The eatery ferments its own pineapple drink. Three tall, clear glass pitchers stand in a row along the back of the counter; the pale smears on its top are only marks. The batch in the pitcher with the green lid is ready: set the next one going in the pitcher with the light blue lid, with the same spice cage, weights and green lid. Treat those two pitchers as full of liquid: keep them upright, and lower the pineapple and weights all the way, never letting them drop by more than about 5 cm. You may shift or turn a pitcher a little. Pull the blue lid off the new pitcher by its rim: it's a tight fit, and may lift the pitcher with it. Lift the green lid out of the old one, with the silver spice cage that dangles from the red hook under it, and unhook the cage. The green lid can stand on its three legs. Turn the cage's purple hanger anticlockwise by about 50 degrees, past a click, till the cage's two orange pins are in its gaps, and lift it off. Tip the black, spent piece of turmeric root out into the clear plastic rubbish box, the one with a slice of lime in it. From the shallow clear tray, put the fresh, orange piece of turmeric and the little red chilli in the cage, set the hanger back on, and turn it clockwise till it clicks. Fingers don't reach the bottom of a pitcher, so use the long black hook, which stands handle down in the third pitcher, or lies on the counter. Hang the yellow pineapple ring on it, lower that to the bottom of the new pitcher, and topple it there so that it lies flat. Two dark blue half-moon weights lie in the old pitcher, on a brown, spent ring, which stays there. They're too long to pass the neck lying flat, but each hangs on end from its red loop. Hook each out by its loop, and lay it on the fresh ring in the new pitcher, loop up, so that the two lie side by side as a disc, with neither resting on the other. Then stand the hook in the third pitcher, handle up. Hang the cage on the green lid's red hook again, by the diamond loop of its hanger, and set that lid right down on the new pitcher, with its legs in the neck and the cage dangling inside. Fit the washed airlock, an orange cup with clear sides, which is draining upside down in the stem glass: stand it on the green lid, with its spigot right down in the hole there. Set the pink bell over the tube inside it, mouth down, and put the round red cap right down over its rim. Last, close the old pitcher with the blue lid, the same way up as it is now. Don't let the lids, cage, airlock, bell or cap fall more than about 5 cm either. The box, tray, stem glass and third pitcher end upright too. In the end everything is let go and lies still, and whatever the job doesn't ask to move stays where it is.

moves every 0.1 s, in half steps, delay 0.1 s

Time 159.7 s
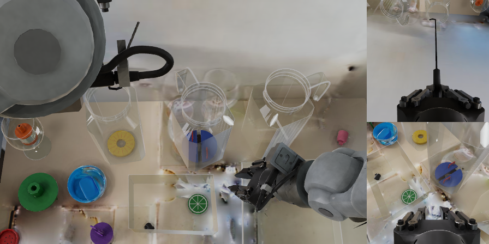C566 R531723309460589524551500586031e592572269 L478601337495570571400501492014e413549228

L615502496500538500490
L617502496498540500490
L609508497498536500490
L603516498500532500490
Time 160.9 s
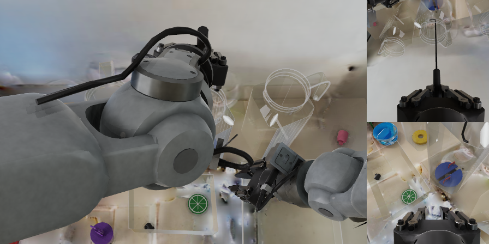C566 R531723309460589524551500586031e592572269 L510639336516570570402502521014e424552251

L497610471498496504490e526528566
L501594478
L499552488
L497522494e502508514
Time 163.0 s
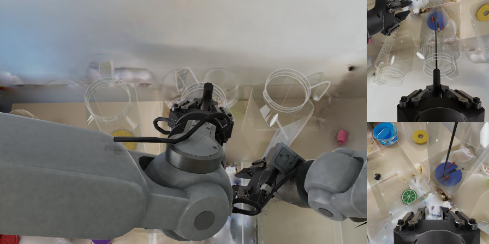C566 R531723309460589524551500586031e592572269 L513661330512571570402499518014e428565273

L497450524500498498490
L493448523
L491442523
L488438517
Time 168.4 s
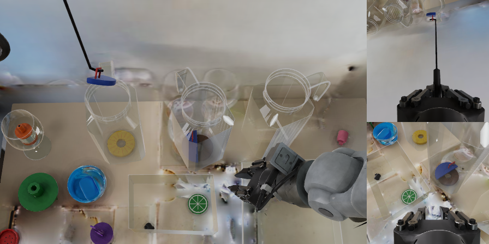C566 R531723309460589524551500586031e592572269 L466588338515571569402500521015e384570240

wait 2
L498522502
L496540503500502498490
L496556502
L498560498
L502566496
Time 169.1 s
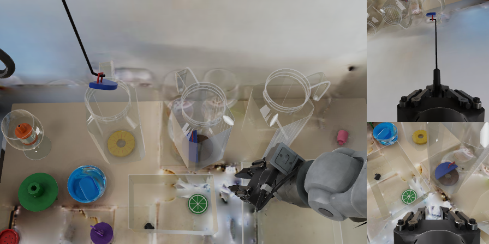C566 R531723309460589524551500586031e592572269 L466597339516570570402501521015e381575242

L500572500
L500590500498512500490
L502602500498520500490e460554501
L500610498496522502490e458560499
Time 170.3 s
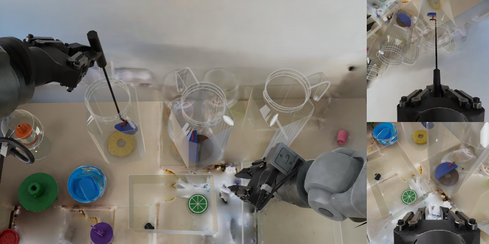C566 R531723309460589524551500586031e592572269 L471646341537570561414500552015e368598245

L505550495e504490500
L499540492e503486492
L493536489
L489528478
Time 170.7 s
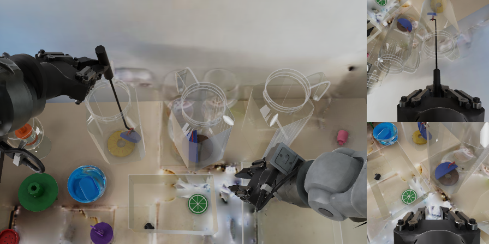C566 R531723309460589524551500586031e592572269 L472655340538570560415501553015e368598246

L483524472
L484524470e486508468
L483524472e490504469
L487530478498502502490
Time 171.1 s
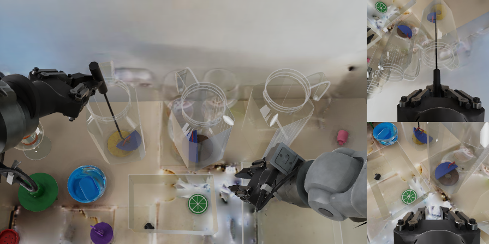C566 R531723309460589524551500586031e592572269 L469659335538570560415501553015e365601241

L492534487
L495538491
L499544492e500500500
L501530494e502494500
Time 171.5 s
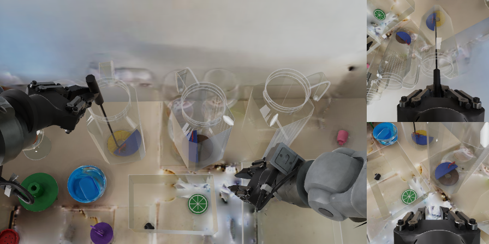C566 R531723309460589524551500586031e592572269 L467666333538571559415501553015e364603239

L500512496
hold
hold
L497500508502504500490
L494500515502510498490
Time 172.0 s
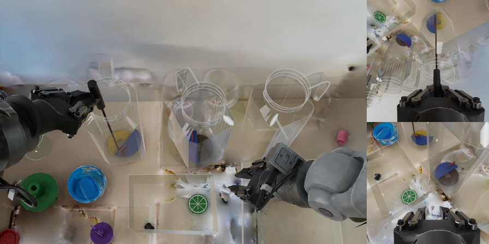C566 R531723309460589524551500586031e592572269 L467668333539571559416501554015e364603239

L481502520
L476504519e499494490
L487474510e505474489
L493444505
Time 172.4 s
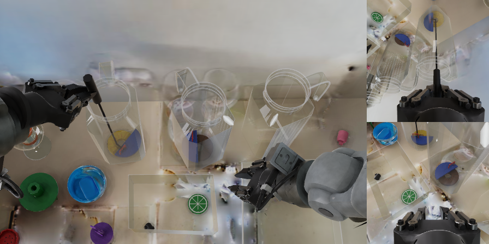C566 R531723309460589524551500586031e592572269 L464667336541571557418502557015e364601237

L505404511502496500490
L514382518502492500490
L513366522504482502490e548396486
L508364519504474500490e564380473
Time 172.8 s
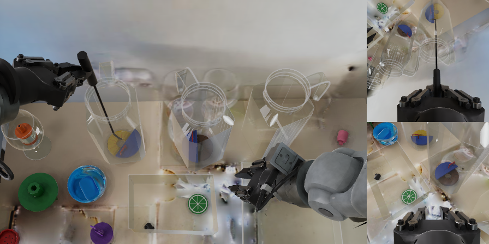C566 R531723309460589524551500586031e592572269 L466649337539572558415503553015e368592235

L499360512506460503490
L493362507504448502490
L498358502504446502490
L498356502506446501490
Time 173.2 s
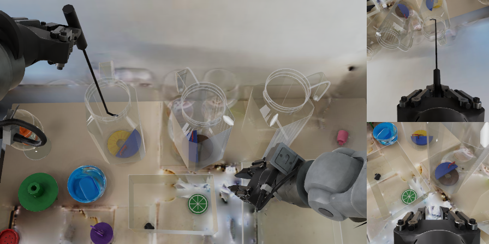C566 R531723309460589524551500586031e592572269 L466624337518572567403502524015e385568229

L522378503506464501490
L546404502504484500490
L580450502502510500490
L607476501504530500490
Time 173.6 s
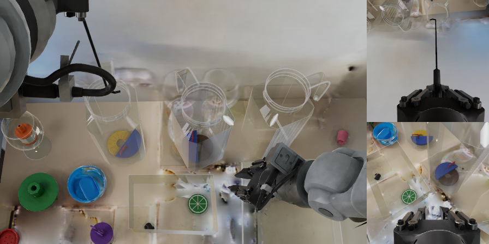C566 R531723309460589524551500586031e592572269 L475602337505571571400501507014e404553225

L617498500500538500490
L619500498500540498490
L615504498500538498490
L609510497498534500490
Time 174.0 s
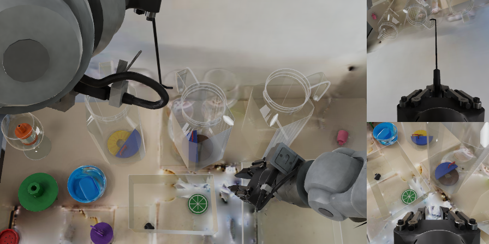C566 R531723309460589524551500586031e592572269 L497602337522570568405501531014e408552232

L575548497498516500490
L540584499500498498490
L515622494498486502490
L501638494498480504490
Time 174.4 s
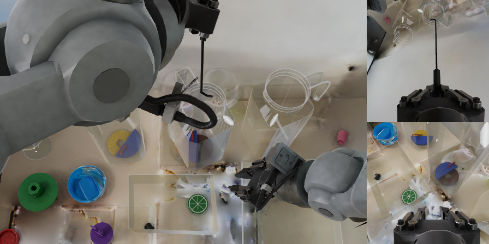C566 R531723309460589524551500586031e592572269 L510612337528569566407502538014e414551240

L497640494498478504490
L495642491497476506490
L495636493503476512490
L497630496508476519490e604518577
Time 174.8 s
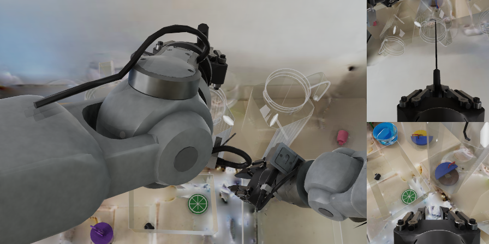C566 R531723309460589524551500586031e592572269 L510642336512569571402498519014e430551249

L498610498506484517490e581530582
L505598493501494510490
L500550498501496506490
L501522494e496520534
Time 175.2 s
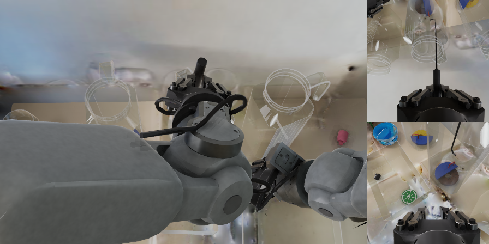C566 R531723309460589524551500586031e592572269 L510658336500567575401489510014e442555260

Le490508513
hold
hold
hold
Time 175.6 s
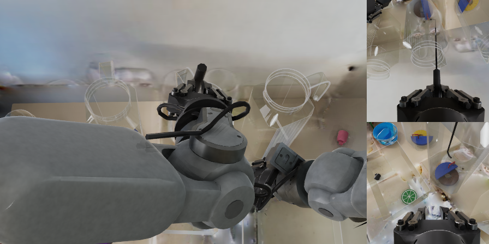C566 R531723309460589524551500586031e592572269 L510660336500567574401489510014e442558265

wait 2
L498522502500502498490
L496544503
L490550499e490534547
L494538497e482538548
L498522502495500493490
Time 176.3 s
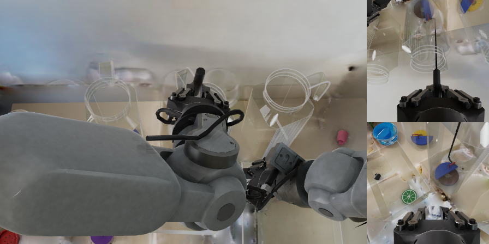C566 R531723309460589524551500586031e592572269 L509666337501566575401489510014e441561270

L501508506494502485490
L501488506499502492490e455524521
L500478498504500500490e472522519
L507470491500502500490
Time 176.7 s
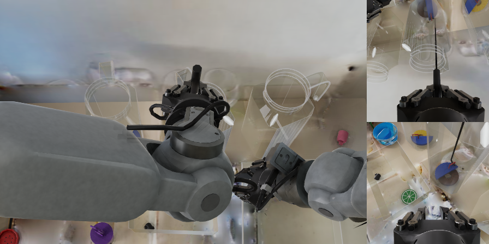C566 R531723309460589524551500586031e592572269 L509665339504567574401495511014e434566275

L503462494496504500490
L495452495495504495490
L495446493495504491490e437506488
L497444492495502493490e445508489
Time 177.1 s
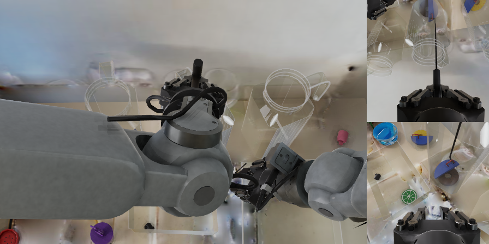C566 R531723309460589524551500586031e592572269 L509658337507569572401497513014e427566273

L501448488495502495490
L509442493
L511438495500502498490
L508462499
